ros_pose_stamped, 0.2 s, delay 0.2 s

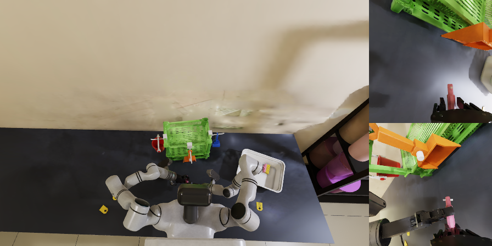R 229 14 111, 26 73 -63, -18 -61 -77, 15. L 262 27 106, 7 -59 -81, 21 -78 59, 33. Camera -126 14 1422, 54 2 -84, 3 -100 -1
right_pose: {position: {x: 0.2286, y: 0.0135, z: 0.1112}, orientation: {x: -0.894, y: 0.137, z: -0.080, w: 0.420}}
right_gripper: {position: 0.0155}
left_pose: {position: {x: 0.2616, y: 0.0274, z: 0.1055}, orientation: {x: 0.944, y: 0.113, z: 0.000, w: 0.311}}
left_gripper: {position: 0.0326}

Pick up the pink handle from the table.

right_pose: {position: {x: 0.2287, y: 0.0135, z: 0.1113}, orientation: {x: -0.894, y: 0.137, z: -0.080, w: 0.420}}
right_gripper: {position: 0.0000}
left_pose: {position: {x: 0.2616, y: 0.0226, z: 0.1007}, orientation: {x: 0.943, y: 0.114, z: 0.000, w: 0.312}}
left_gripper: {position: 0.0315}
